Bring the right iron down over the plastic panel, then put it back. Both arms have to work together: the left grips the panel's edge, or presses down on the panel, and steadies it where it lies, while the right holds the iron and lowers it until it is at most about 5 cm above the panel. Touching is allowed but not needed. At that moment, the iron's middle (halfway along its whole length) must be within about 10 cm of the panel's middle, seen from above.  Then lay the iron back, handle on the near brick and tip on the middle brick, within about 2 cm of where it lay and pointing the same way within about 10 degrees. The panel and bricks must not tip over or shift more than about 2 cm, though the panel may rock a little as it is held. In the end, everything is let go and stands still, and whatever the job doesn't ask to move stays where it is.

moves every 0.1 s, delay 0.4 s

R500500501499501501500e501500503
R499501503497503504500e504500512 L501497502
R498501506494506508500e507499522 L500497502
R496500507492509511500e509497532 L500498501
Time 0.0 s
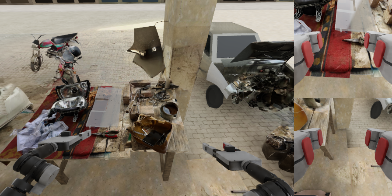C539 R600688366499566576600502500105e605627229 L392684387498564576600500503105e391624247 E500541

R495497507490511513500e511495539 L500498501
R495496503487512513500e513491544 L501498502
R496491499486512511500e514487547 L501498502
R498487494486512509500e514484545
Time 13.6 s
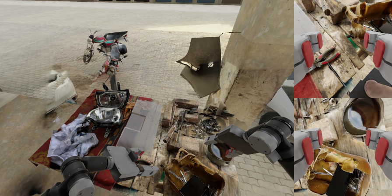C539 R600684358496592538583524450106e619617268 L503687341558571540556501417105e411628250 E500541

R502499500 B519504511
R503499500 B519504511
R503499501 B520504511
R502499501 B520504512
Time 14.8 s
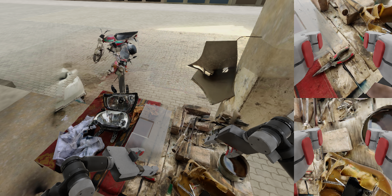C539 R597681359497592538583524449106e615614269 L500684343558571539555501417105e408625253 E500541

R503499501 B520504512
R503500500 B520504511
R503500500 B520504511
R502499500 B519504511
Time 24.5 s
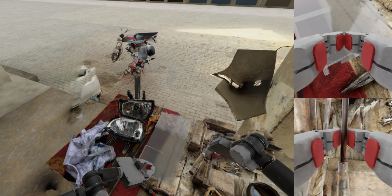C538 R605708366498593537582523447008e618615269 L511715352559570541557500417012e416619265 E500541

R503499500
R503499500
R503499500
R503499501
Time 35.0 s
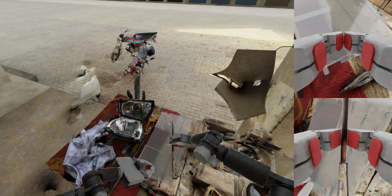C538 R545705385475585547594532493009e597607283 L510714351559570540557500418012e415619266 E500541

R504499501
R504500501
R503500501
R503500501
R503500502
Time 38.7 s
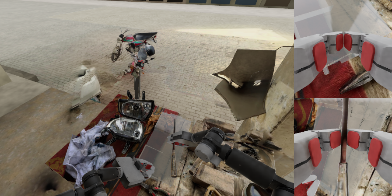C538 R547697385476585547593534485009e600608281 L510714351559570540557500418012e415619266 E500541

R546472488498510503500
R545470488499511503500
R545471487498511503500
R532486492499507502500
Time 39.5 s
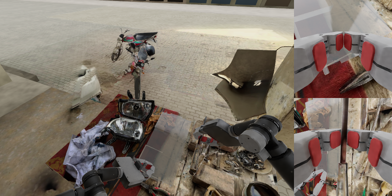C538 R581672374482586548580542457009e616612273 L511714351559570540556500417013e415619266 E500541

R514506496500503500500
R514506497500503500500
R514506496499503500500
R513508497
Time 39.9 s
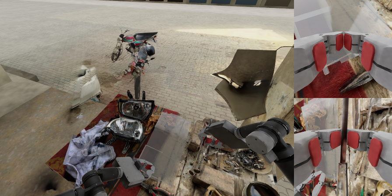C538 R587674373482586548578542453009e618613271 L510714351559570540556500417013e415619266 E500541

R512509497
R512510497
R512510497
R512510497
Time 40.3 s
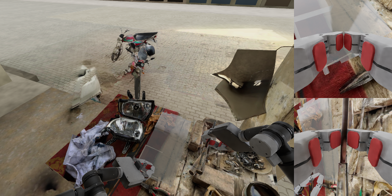C538 R592677371483586549575543450009e620614268 L510714351559570540556500417013e415619266 E500541

R512510497
R512510497
R512510497
R510511497
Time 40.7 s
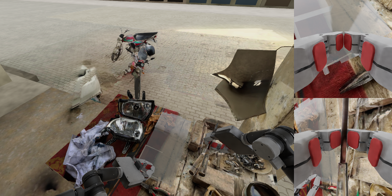C538 R595680370483586548575543450009e622615265 L510714351559570540556500417013e415619266 E500541

R508512498
R508513498
R508513498
R508513498
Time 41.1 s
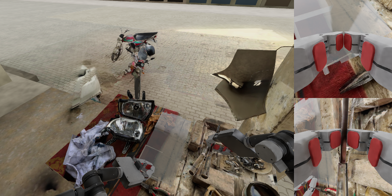C538 R599685369483586549575543450009e624616262 L510714351559570540556500417013e415619266 E500541

R508513498
R508513498
R507512498
R505507499
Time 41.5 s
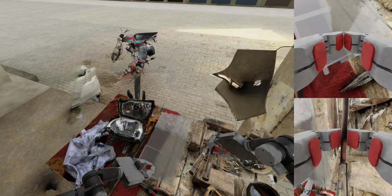C538 R602690368483586549575543450009e624617260 L510714351559570540556500417013e415619266 E500541

R503507499
R503508500
R503509500
R503509500
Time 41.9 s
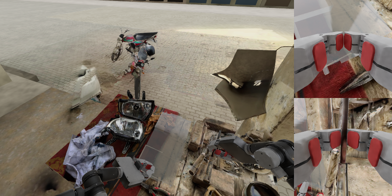C538 R604696367483586548575543450009e625617258 L510714351559570540556500417013e415619266 E500541

R503508499
R503507500
R503506500
R502505500
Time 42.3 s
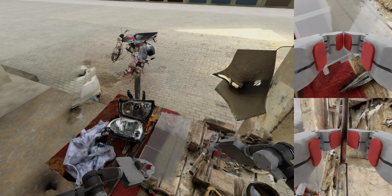C538 R604699367483586548575543450009e625617257 L510714351559570540556500417013e415619266 E500541

R502505500
R502505500
R503504500
R503504500
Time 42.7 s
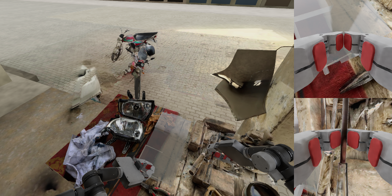C538 R605702367483586548575543450009e624618256 L510714351559570540556500417013e415619266 E500541

R502503500
R502503500
R502503500
R502502500
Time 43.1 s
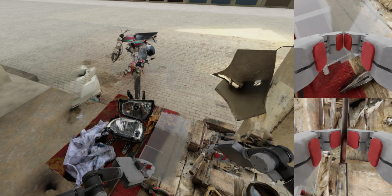C538 R605704367483586548575543450009e624618256 L510714351559570540556500417013e415619266 E500541

R502502500
R503502500
R502502500
R502502500
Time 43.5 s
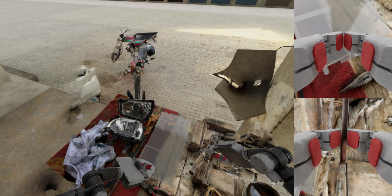C538 R605705367483586548575543450009e624618256 L510714351559570540556500417012e415619266 E500541

R502502500
R502502500
R502502501
R502502501
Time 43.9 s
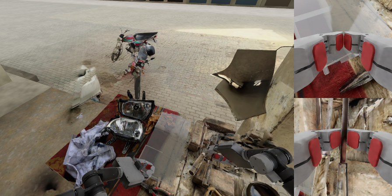C538 R605706367483586548575543450009e624618256 L510714351559570540556500417012e415619266 E500541

R502502500
R502501500
R502500500
R502500500
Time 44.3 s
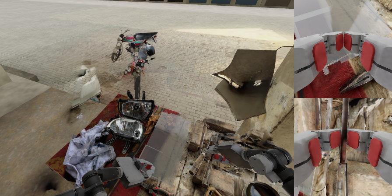C538 R605707367483586549575543450009e624618256 L510714351559570540556500417012e415619266 E500541

R502500500
R502500500
hold
R501500500500500500518
R502500500500500500518
hold
R501500500
R503490495 L498491497
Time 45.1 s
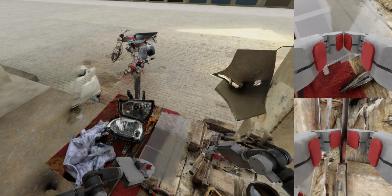C538 R605707367483586549575543450009e624618256 L510714351559570540556500417012e415619266 E500541

R505480489 L497481495
R508469483 L497470492
R509461479 L496462489
R506476488 L497477493
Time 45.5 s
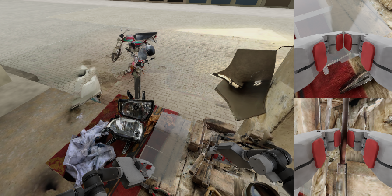C538 R605706366483586549575543450022e624618255 L510714351559570540557500418013e414619265 E500541

R502494497 L499495498
hold
hold
hold
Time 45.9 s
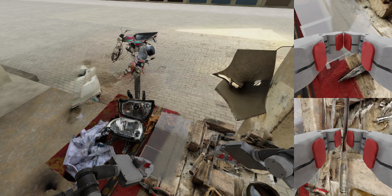C538 R608694360483586549575543450023e628618251 L509702348559570540557500418013e409621262 E500541

R501500500500500500505
hold
hold
hold
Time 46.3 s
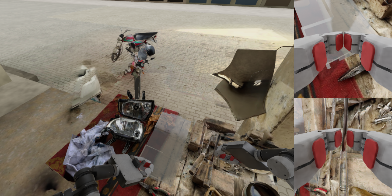C538 R609693359483586549575543450024e628618250 L508701348559570540557500418013e408622261 E500541

hold
hold
hold
hold
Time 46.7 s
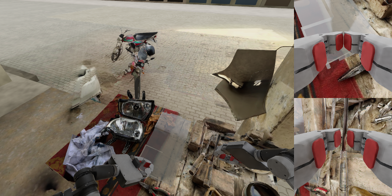C538 R609693359483586549575543450024e628618250 L508701348559570540557500418013e408622261 E500541

hold
hold
hold
R500500500500500500505
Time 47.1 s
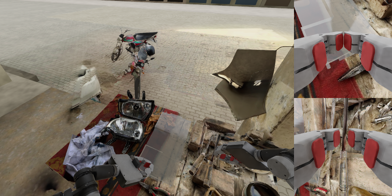C538 R609693359483586549575543450026e628618250 L508701348559570540557500418013e408622261 E500541

hold
hold
R500479500500500500540 L500478500500500500540
R500458500500500500540 L500458500500500500540
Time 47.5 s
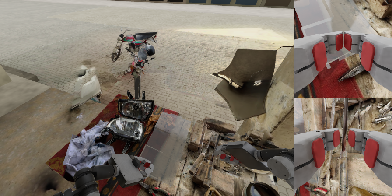C538 R609693359483586549575543450026e629618250 L508701348559570540557500418013e408622261 E500541

R500453503501500500540 L502453501500500500540
R500457502501500500540 L501458500500500500540
R500476502501500500526 L501476501500501500537e508500498
R500493502500500500508 L501494501500501500519e508502495
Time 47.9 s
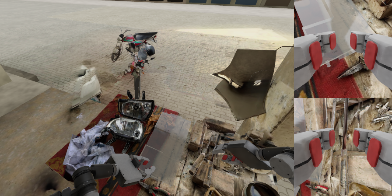C538 R609688358483586548575543450058e629617251 L508696347558571540557499418046e407621261 E500541

L502499500500499499505
hold
hold
hold
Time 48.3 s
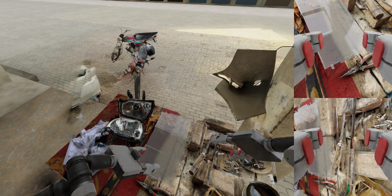C538 R608674359483586549575543450106e632614256 L508683348558571540556500417103e408621263 E500541

hold
hold
hold
hold
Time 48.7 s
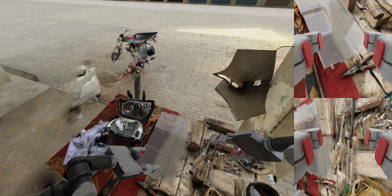C538 R609674359483586549575543450106e632614256 L508683348558571540557500418105e409621262 E500541

hold
hold
hold
hold
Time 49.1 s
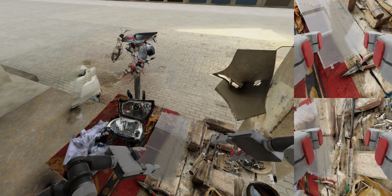C538 R609674359483586549575543450106e632614256 L508683348558571540557500418105e409621262 E500541

hold
hold
hold
hold
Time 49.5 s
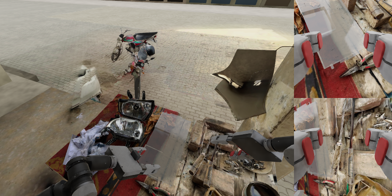C538 R609674359483586549575543450106e632614256 L508683348558571540557500418105e409621262 E500541

done
